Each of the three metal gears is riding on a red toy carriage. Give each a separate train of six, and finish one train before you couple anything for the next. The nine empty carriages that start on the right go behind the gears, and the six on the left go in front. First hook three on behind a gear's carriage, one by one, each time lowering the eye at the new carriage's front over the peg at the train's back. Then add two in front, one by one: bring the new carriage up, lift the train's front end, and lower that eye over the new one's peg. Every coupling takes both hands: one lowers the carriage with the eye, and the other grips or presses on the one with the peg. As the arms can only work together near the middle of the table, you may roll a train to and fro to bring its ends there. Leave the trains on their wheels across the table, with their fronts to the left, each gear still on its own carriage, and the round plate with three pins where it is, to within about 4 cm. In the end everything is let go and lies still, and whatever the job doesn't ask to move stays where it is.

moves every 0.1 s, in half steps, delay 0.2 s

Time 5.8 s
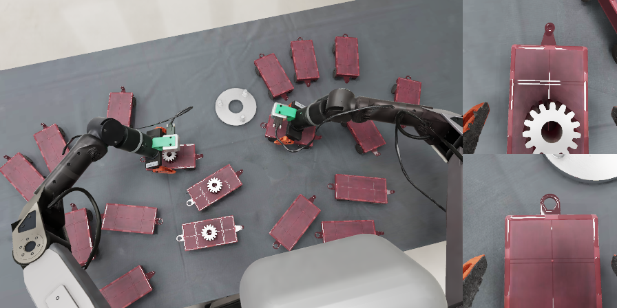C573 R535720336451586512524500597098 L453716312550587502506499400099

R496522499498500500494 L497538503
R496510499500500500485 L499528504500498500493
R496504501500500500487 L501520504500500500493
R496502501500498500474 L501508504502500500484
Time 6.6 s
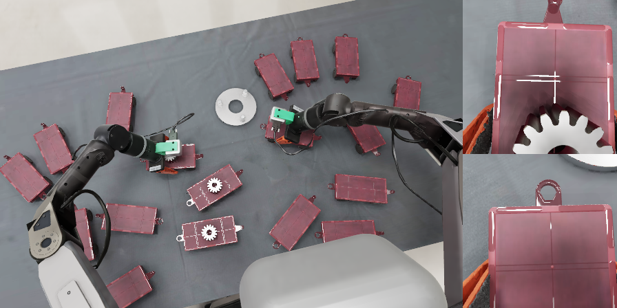C573 R535726336452587512524500597075 L453727312550587502506499400078

L500500502502500500487
L500500502500500500487
hold
hold
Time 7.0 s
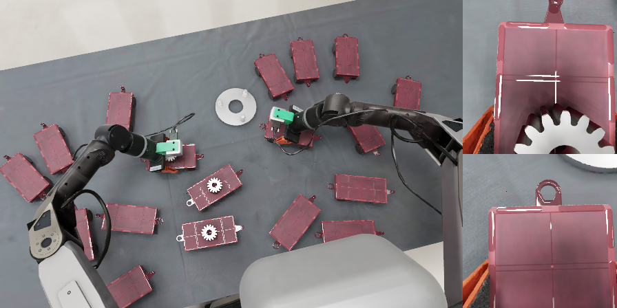C573 R535726336452587512524500597075 L454727312550587502506499400075

hold
R500490500 L500494500
R500482500 L500488500
R487464495500494500490 L512482503500494500490
R477446494502488500490 L524476504500490500490
R447436489504476501490 L543476511502486499490
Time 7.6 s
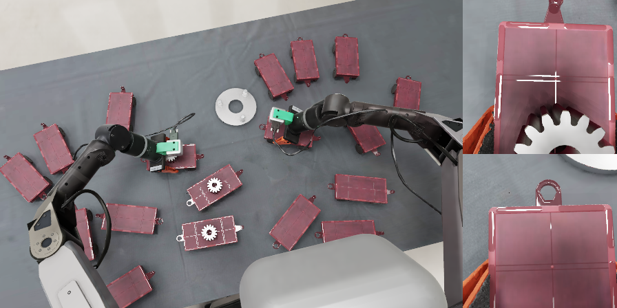C573 R534725335452587511524501597075 L454727312550587502507499400075

R423438479503466503490 L555478518504480499490
R399450469501460502490 L557486518504482499490
R391466465502456500490 L556494514504486499490
R392482463502458500490 L537504509502494499490
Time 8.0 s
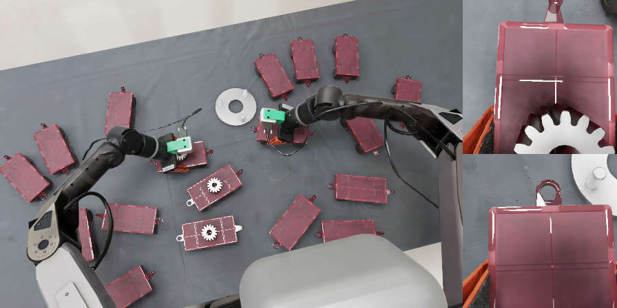C573 R527717332450587504509501600075 L461725313549587507518498402075

R396492462501460502490 L530508505
R423504471500474502490 L513504507
R445514480500488500490 L505504505
R472524487 L503504503
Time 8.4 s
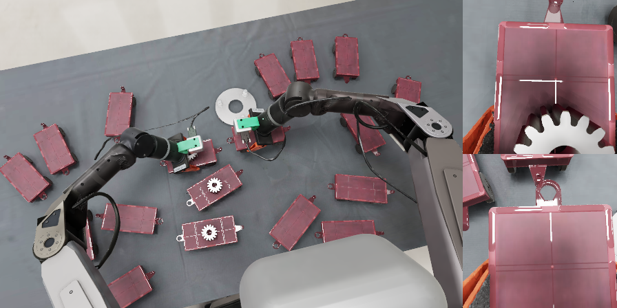C573 R507714325451587490479500598075 L468727314549587511524498403075

R490528491 L501500504
R499524496 L503498503
R500518500 L501500504
R500506502 L501498502
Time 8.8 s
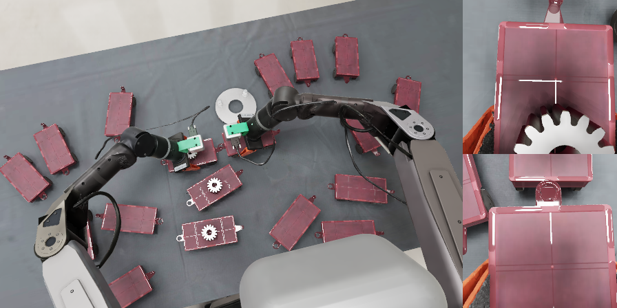C573 R502719323452587487475501597075 L469727314549587511524499403075

L501500502
hold
hold
hold
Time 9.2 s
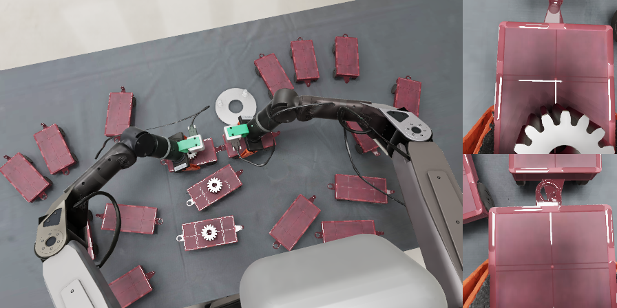C573 R502721322452587487475501597075 L469727315549586511524499403075

hold
R499498504
R499500506
R499502506
R498502508
R497506505
R497510503
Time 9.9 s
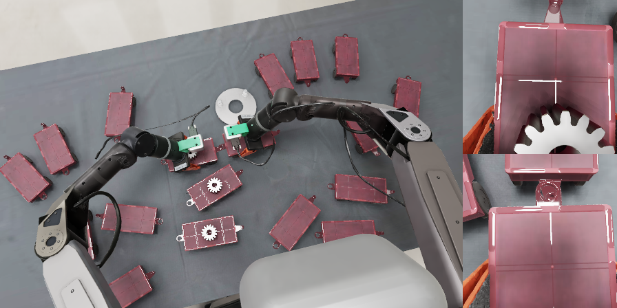C573 R502721324452587488475500597075 L469727315549586512524499403075

R499512498
R499514496
R501516496
R500516498
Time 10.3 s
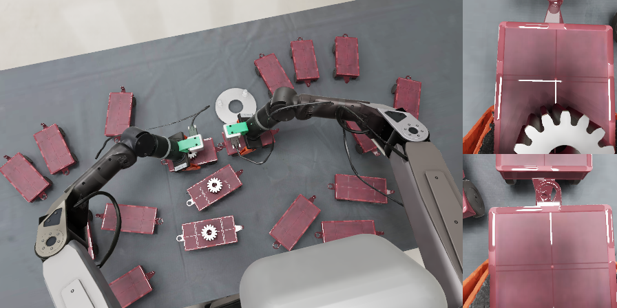C573 R502722325452587488475499597075 L469727315549586512524499403075

R500512498
R499506498
R499502496
hold
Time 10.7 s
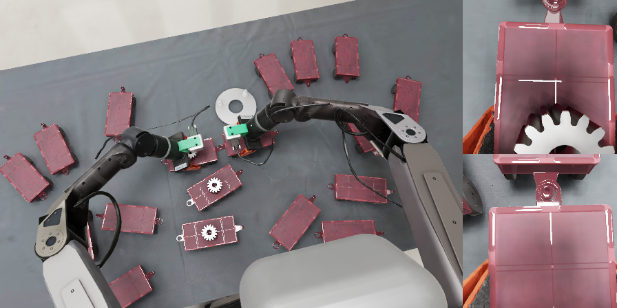C573 R502724324452587488475500597075 L469727315549586512524499403075

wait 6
R500506500
R500510500
R500510500
R500510500500500502490
R498506500
R500504502
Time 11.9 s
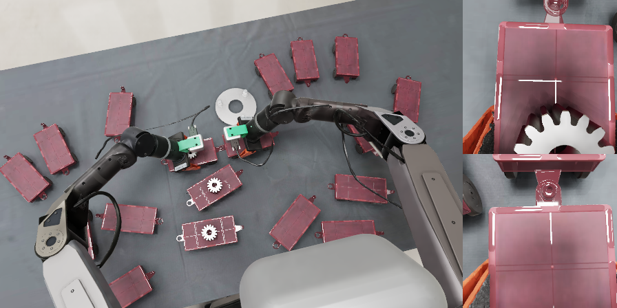C573 R502725324452587487475500597075 L469727315549586512524499403075

R501502502500500500525
R501500502500500500525
R501490502500500500517 L496498499
R504482501 L492498498
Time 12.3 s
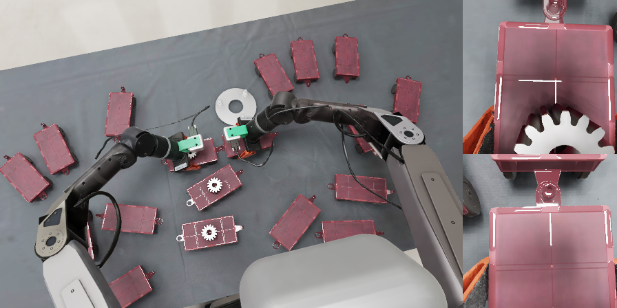C573 R502726324451586487476500597089 L469727315549586512524499403075

R520466509500508498500 L481500495
R537456515500516498500 L473500493
R582456535502530499500 L451500488
R618460548502542499500 L438502485
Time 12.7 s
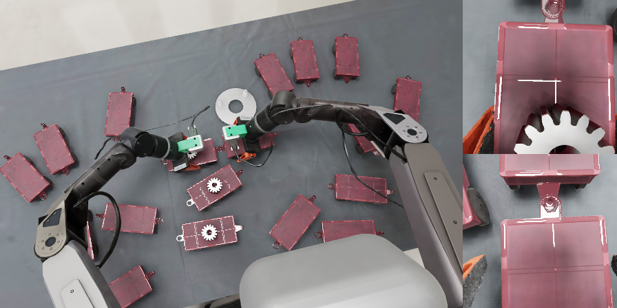C573 R501723323450586487477501597098 L469727315549586511523499403075

R650476560502554499500 L417502479
R665488565502560499500 L403502476
R670498561503560497500 L393502474
R671502557503562497500 L391502473497496503490
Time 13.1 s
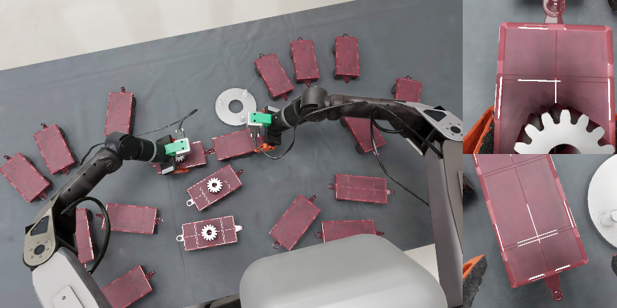C573 R521715330449586503509502600098 L458727312550586511523500403075

R670506552500562498500 L401502474497494503490
R671506550499560498500 L413502476497496503490
R669506548499562496500 L429502478
R667504548501562496500 L442502484
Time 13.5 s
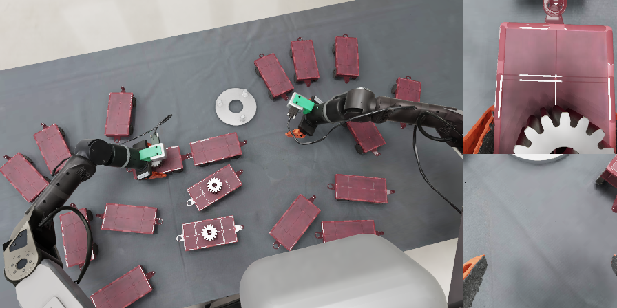C573 R550714341455586524549501587098 L441727308550586512523500403075

R666504545501560496500 L458502486
R667504543500560498500 L468500488
R666504545500562498500 L480498491498498500524
R668504546499562496500 L487498493498498500524
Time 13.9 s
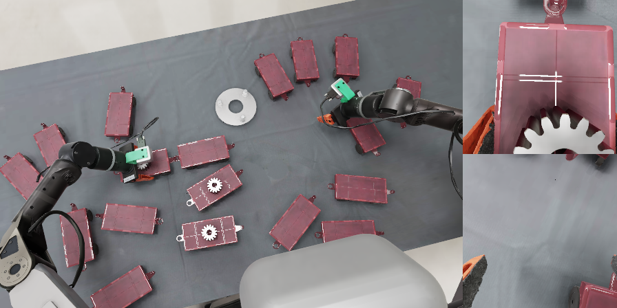C573 R575715349467586538577502563098 L433727307549586512524500403075

R664502545499560496500 L493490494500498502517
R662500544499560496500 L497480495
R660500544499560496500 L510462502
R654500542500560498500 L521448507
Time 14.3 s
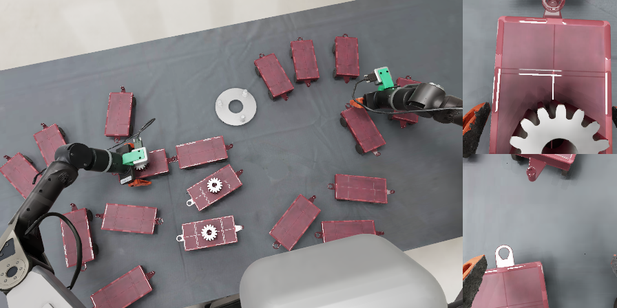C573 R608715360488586549598502521098 L431726305549586512524500403098

R625498535500548498500 L554442513
R600496529499538498500 L578442519
R559496519498524500500 L604454528
R526498511500512500500 L624466533
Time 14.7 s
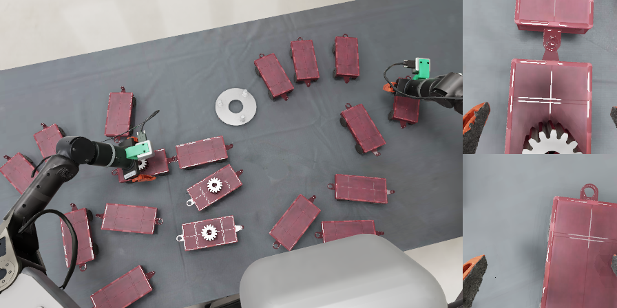C573 R635716368507587549599501484098 L438717308548587513526499404098

R503500505 L634490533500506498500
L630508534
L605520526
L584524519
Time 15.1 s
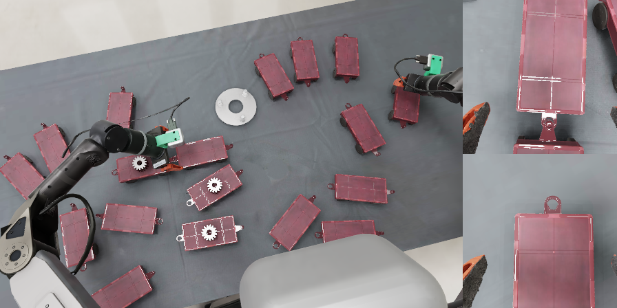C573 R641715370511587549597501476098 L460712314548587512526499403098

L548524508
L522518503
L506508499
L500506498
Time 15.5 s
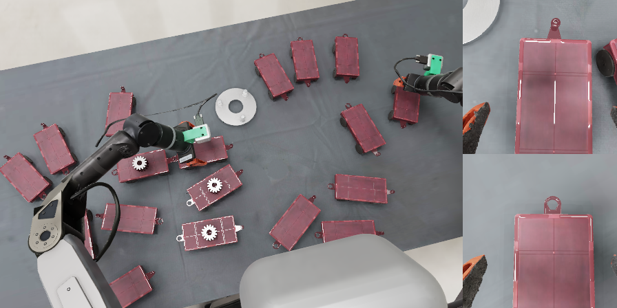C573 R641715370512587549597501476098 L474715318549586512524500403098

hold
hold
hold
hold
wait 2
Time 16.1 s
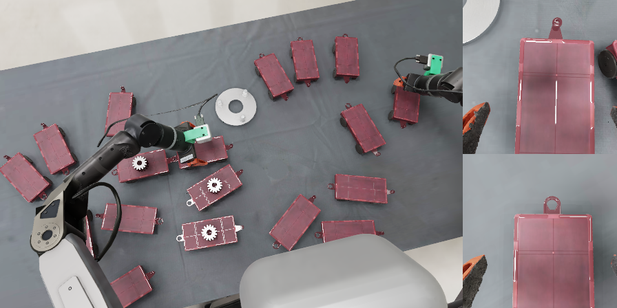C573 R641715370512587548597501476098 L474716318549586512524500403098

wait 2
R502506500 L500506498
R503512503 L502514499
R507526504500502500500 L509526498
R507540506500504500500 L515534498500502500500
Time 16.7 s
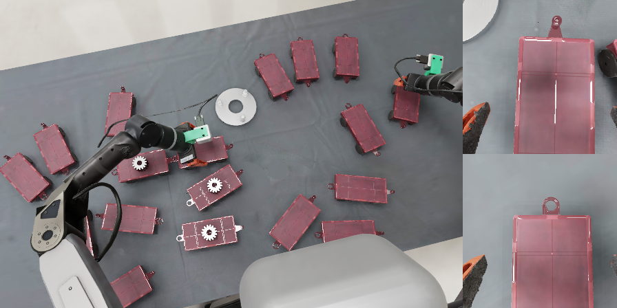C573 R642715370512587548597500475098 L474717318549587512524500403098

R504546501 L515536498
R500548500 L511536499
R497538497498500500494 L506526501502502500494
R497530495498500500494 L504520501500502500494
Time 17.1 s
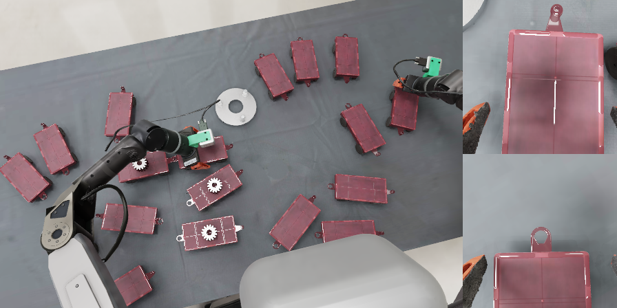C573 R643721371513587548596501472098 L476723317549587511524499403098

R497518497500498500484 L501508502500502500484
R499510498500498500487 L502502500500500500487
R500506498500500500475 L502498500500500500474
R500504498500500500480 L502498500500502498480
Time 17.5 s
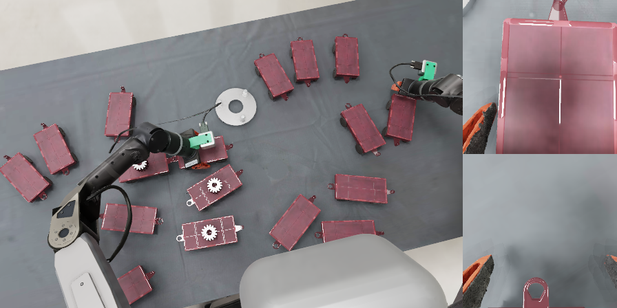C573 R643725371513587548596500472087 L476727317548587511524499403087

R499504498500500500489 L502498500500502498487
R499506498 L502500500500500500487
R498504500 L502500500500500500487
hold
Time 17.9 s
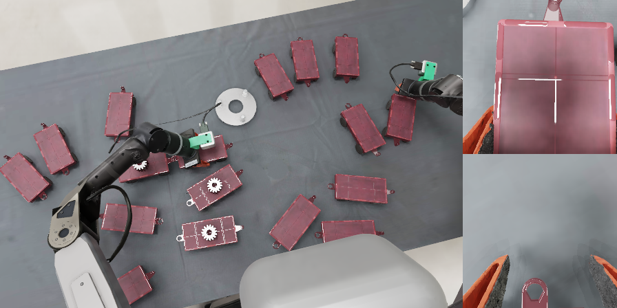C573 R643725371514587548596500472062 L476727317548587511523499403075

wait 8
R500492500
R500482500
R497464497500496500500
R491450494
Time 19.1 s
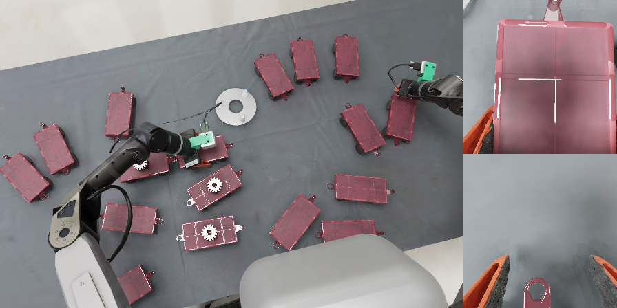C573 R642726371513587548596501472062 L476727317549587511523499403075

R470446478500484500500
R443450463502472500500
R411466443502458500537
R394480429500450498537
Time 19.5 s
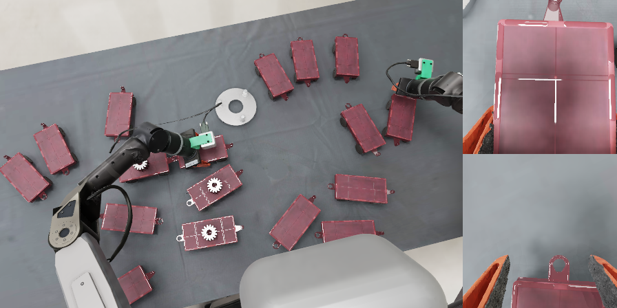C573 R637720369510587548598501479062 L476727317549587511523499403075

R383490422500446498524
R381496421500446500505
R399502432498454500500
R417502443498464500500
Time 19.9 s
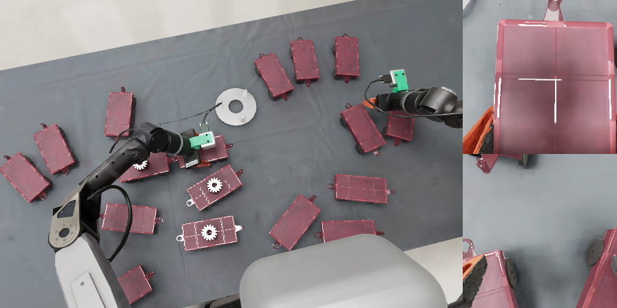C573 R614715357493586550599501514098 L476727317549587511523499403075

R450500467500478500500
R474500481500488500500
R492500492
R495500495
